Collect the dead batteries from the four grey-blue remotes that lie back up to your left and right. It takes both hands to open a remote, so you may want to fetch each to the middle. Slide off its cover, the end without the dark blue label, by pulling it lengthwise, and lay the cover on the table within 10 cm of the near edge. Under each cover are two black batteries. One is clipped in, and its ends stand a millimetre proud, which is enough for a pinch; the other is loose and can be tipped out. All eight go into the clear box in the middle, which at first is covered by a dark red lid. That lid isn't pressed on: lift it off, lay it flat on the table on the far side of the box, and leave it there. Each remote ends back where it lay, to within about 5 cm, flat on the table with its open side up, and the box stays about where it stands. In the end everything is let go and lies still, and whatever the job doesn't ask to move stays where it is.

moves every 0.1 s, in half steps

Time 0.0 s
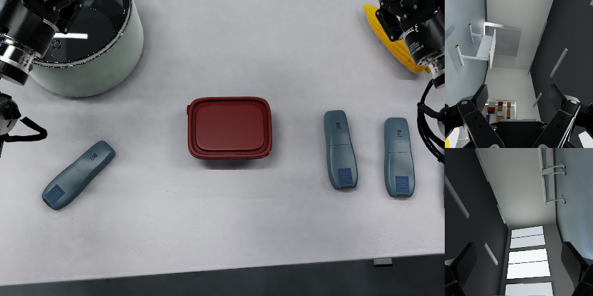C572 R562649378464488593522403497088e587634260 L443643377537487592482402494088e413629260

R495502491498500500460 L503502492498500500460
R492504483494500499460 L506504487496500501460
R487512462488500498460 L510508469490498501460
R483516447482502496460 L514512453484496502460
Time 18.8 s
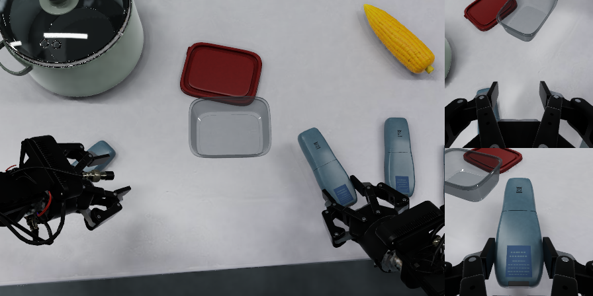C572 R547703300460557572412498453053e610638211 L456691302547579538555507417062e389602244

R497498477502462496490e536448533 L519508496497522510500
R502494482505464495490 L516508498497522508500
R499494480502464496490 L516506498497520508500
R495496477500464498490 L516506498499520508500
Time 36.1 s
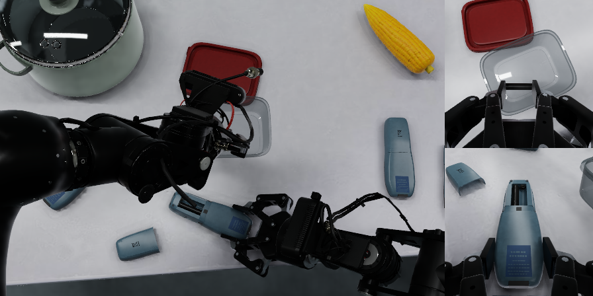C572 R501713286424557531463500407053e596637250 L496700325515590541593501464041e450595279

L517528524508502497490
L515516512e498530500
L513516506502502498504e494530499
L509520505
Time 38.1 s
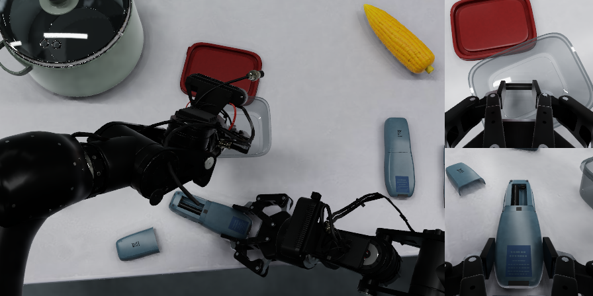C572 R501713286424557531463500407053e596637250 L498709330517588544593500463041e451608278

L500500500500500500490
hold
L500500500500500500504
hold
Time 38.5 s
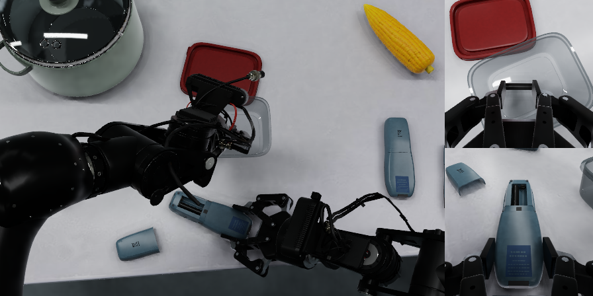C572 R501713286424557531463500407053e596637250 L498709330517588544593500463041e451608278

L498500500500500500490
L498498500500500500519
L498498500500500500520
R500494500496500499490 L494488501500500500514
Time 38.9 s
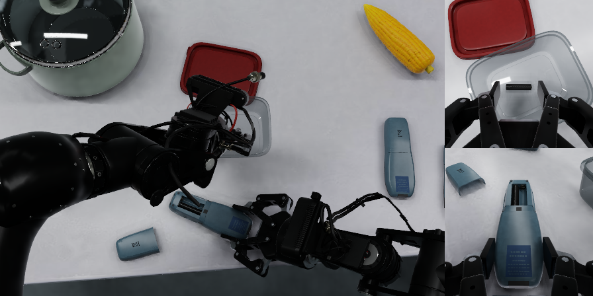C572 R501713286424557530463500407053e597637251 L499709329517588543593500463058e450607278

R500488500494500501490 L492478501
R498472500487502504490 L480452497
R492456499483502508490 L473432492
R491452505483504510490 L459432489504500499500e441442501
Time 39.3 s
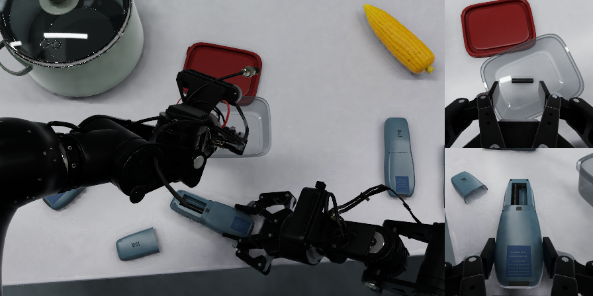C572 R502709286423559526460488409053e599634251 L495700327518588543593500462059e445599279

R495460507483506510490 L452444484506502497500e436448496
R495470505489504509490 L456462484
R495470507487506510490 L447476485506504499500
R497468510478512511490 L438486478509508495500
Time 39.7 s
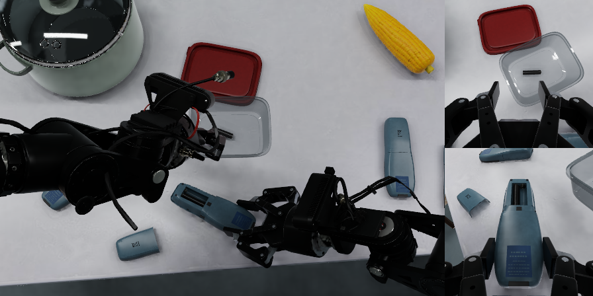C572 R502704287422558523456474414053e600632251 L486693323522586547591500459059e434592278

R497474510485510510490 L444494479504504497500
R497476510484510512490 L444496479504504497500e461478487
R498472512478514513490 L439498472509508495500e456478482
R499478510485510510490 L446500479506504499500
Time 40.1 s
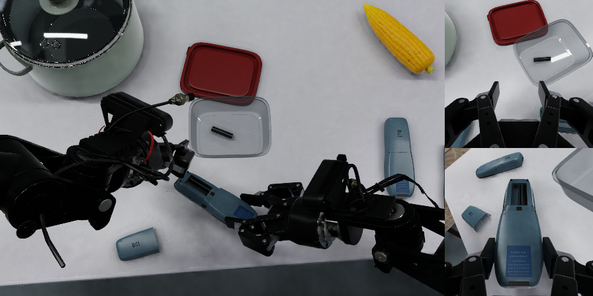C572 R503700289420556522451460423053e602631250 L475693318526583550589499454059e425588275

R499476508482512512490 L448500477504504499500
R498472512476516513490 L441500474507508495500
R499478510485510510490 L448504479
R497476508484510512490 L448506477502502496500
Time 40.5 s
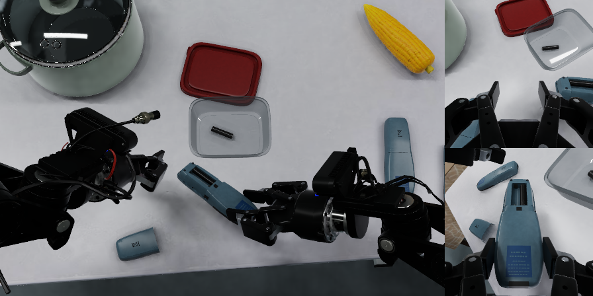C572 R504697291418553522447446435053e603631249 L466693314531580552587499450059e417587271

R500472512476516515490 L445504473507506495500
R502470516472518515490 L427510469506504497500
R504470517472518515490 L431510469506504497500
R502472518474518515490 L433512469504504497500
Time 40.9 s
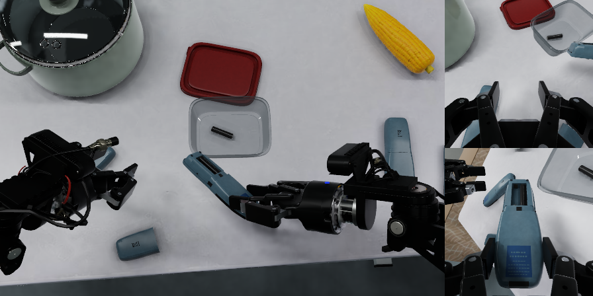C572 R505692294416550522446429455053e604630248 L455694309537576554583499445059e408588266

R502478518474520517490 L437512470504504497500
R500482518474520517490 L439512476504502497500
R498488518474518517490 L441514474504502497500e451516457
R495488520473518519490 L443514477504504499500e452518453
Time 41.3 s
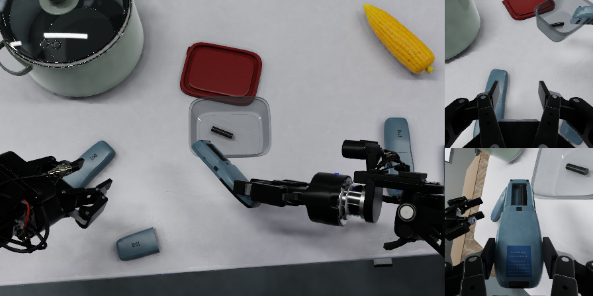C572 R506690298414545524450416479053e604632247 L444696303541573555581499441059e401591260

R492488519473518519490 L442514479504502499500
R492490519473518519490 L448510481504500497500
R492490519473518519490 L450512478502502498500
R493490519473518519490 L452512478504502499500e469516458
